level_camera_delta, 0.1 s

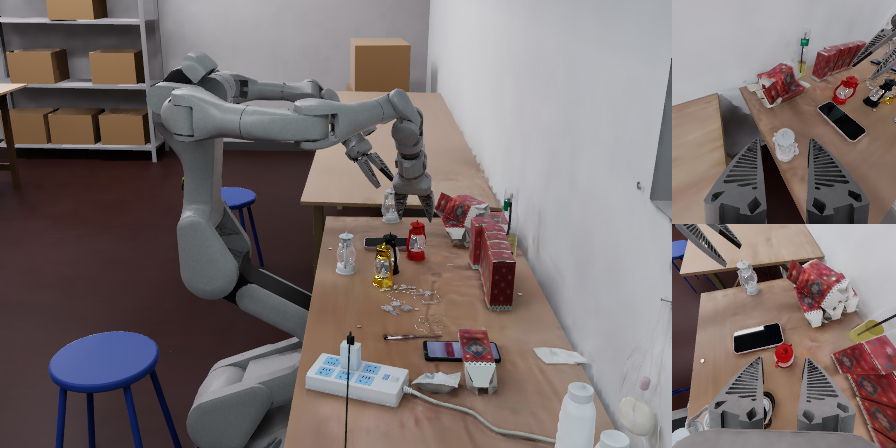R 227 663 1881, 14 88 45, 95 0 -30, 75. L 160 668 2250, 58 72 -38, -55 0 -83, 84. Camera 804, 0 34 94, 100 0 0

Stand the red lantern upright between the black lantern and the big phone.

R503503506500500500501 L500500500500500500499
